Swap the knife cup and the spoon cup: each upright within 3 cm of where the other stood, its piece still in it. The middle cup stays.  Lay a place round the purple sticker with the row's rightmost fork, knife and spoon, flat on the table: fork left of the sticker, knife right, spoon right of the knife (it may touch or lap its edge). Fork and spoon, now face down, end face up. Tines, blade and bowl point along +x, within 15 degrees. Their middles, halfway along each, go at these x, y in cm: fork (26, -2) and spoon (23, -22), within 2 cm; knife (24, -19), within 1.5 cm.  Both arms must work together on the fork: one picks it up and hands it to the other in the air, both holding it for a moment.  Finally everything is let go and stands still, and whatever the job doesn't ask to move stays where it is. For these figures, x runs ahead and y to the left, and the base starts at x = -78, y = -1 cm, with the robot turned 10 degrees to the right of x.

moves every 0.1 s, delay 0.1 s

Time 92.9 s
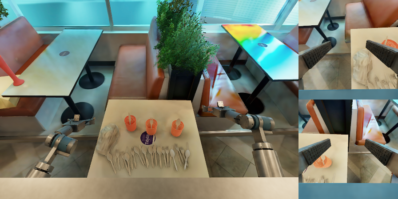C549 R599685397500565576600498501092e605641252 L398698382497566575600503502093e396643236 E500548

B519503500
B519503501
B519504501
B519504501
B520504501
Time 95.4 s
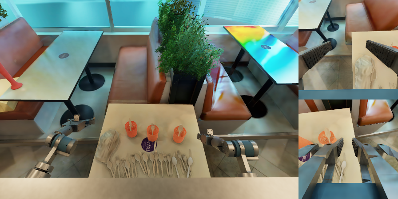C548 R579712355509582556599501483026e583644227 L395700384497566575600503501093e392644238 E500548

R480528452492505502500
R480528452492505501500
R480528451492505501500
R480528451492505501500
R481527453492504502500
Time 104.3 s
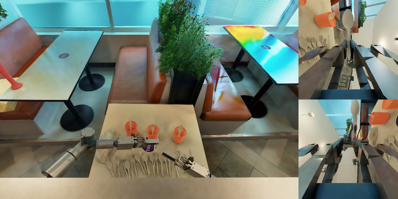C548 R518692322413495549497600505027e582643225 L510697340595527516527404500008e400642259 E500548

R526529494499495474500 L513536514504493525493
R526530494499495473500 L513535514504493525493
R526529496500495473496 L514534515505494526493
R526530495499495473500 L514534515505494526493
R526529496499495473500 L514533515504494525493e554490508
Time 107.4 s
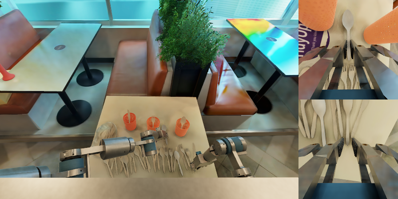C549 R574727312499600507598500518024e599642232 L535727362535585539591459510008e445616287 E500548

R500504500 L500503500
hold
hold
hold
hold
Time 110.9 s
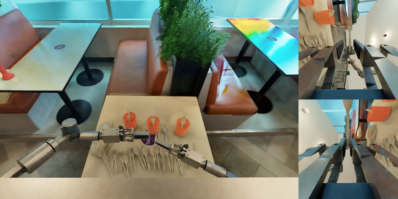C549 R515668327411492544493600503008e576637223 L505668336599508507509400498029e385632264 E500548

hold
hold
hold
L505500500
L509500500
L518501501499501501500
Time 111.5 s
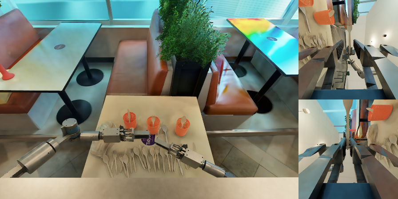C549 R514668327411492544492600503008e576637224 L506668336599508508508400499029e386632264 E500548

L526501502
Re508502495 L525500502
Re510503495 L521501501499501500500
L514501501
L508500501
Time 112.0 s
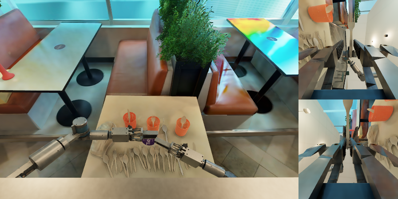C549 R515667328411491544492600504008e578637223 L517668336599509506509400500029e392632267 E500548

L503500501
hold
L500500500500500500471
L500501500500500500471
L500500500500500500483
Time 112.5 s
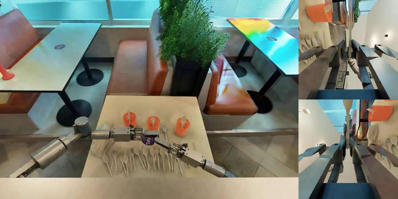C549 R515667328411492544492600503008e578637223 L518668337599509506509400500012e393632268 E500548

L500501500500500500493
L500501500500500500493
L500500500500500500493
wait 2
R500500500500500500520
R500500500500500500520
R500501500500500500517
hold
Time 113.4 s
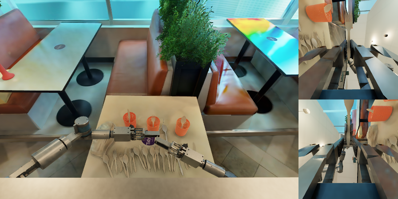C549 R515667328411492544493600504025e579637223 L519668337599509506509400500008e393632268 E500548

hold
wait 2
R507501496 L495502500501500502493
R514501493 L489503501501499504493
R525506490499500496500 L483511504502498512493
R533511488498500492500e523502482 L480517506504497518493
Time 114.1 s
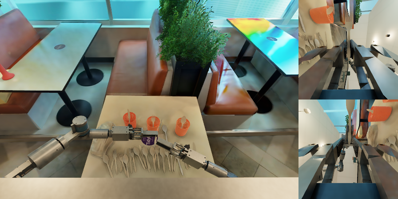C549 R518667326410492544493600504027e581637221 L515669337599515507515401500008e389631269 E500548

R533518491497500485500e525501478 L479522509506496523493e463482507
R531523495497500479500 L480524511506495526493e466476517
R530525498497500475511 L480523512508496527493
R529526499496499474511 L480523513508497527493
R529526500496499474523 L481523513508497527493e516508502
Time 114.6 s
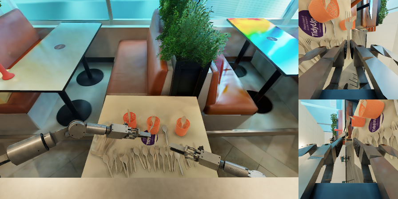C549 R535677324413525543527596498033e592638212 L505681342582555517556417498008e374621275 E500548

R529526500496500474517 L481522513508496527493e533522493
R530526500496500474513 L482523511507495526493
R530525500496499473500 L482522512506496526493
R530525501496499473500 L482522511506496526493e552515503
R530524501496499474500 L483520512506495526493e559516498
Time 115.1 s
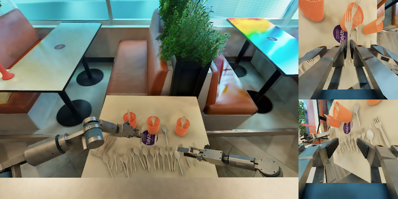C549 R549690323433563539565576490054e600638210 L495692347549583528587450496008e387625278 E500548

R530524501496499474500 L485525510504495523493
R530523502496499474500 L486527513504496521493
R530523502496499474500 L490533517503498514493e538507492
R530523502496499474500 L495537519502499507493e532510484
R528521501497499475500 L497533512
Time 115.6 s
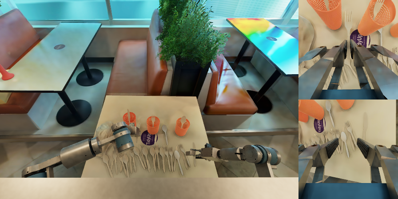C549 R567704323475591531594531486055e601640220 L487708356511592538599489499008e412630278 E500548

R526519502497499477500 L499521509
R518514501497499484500 L500510505e508504492
R511508502498499489500 L499502501e508506489
R505504501499500495500 L501500499
hold
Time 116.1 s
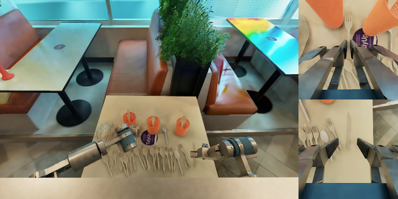C549 R577711323503596527599501487055e598641227 L486716359509592538600490500008e418632274 E500548

hold
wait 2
R502506500498500500500 L500505502
R503513499495500501500 L499508504
R504523499490500502500 L499513507500500499493
R505531499486501502500 L499518509
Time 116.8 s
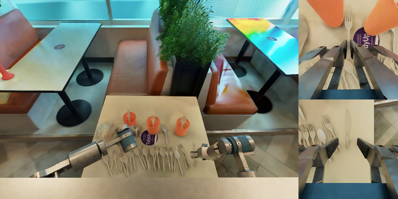C549 R578716323503598521599500487055e597641231 L486719359509592538600490500008e419632274 E500548

R504528500489501502500 L499516506
R502522501493500501500 L500512504
R501514500497500500500 L500508502
R500507501 L500505501e504502496
R500504500 L500502500
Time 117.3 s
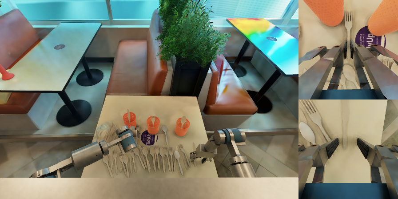C549 R580727323501600507599500486055e597641242 L485725362510592538599490500008e420631275 E500548

hold
hold
hold
R500503498 L500500500500500499514
R500507495 L500500500500500500512
R500505496500499500495 L500501500500500500510
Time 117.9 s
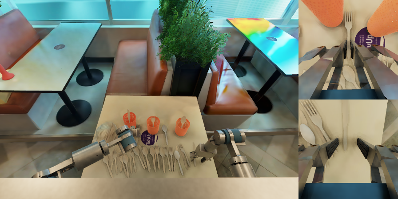C549 R580728323501600508599500486055e597641241 L485725362510592538599489500013e420632274 E500548

R500502498500499500495
R500500500500500500489
R500500500500500500489
R500500500500500500489
R500500500500500500489
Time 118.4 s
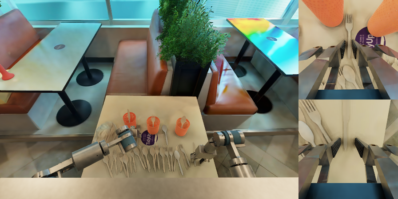C549 R579729322501600508599500487040e597641240 L486725362510592538599489500018e420632274 E500548

R500501500500500500489
R500501500500500500489
R499501498499500501489
R500500499500500500489
R499501496499500501489
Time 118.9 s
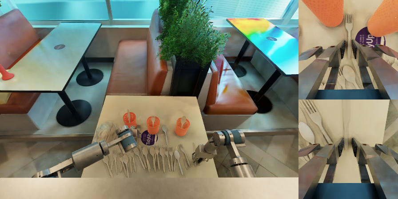C549 R579728323501600508599500487020e597641241 L486725362510592538599489500018e420632274 E500548

R499499499499500501490
R500499499500500500492
R500500500500500500495
R500500500500500500495
R500500500500500500495
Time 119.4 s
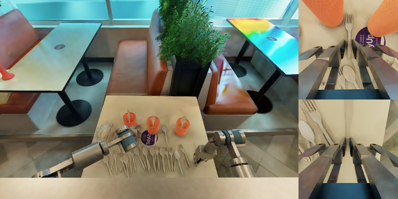C549 R579728322500600507599501487009e597641240 L486725362510592538599489500018e420632274 E500548

R500494500500500500505 L499494499
R500488500 L499488498
R496478501 L496477493
R491471501501499500500 L494468488
R479476503503497499500 L487465485501500500510
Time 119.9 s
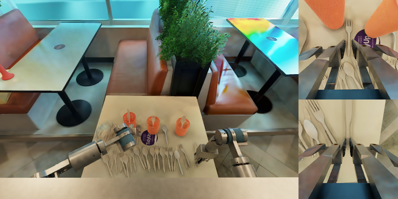C549 R579724321501600506599500487009e597641240 L485719361511592539599489500018e419632273 E500548

R468483505505496500500 L481465485502500501510
R460487506506495500500 L476469500507499502507e486509481
R457490506506495500500 L474472517513499502500e488510479
R455491506506495500500 L471476529516498502500
R455492506506495500500 L471477538518498503500
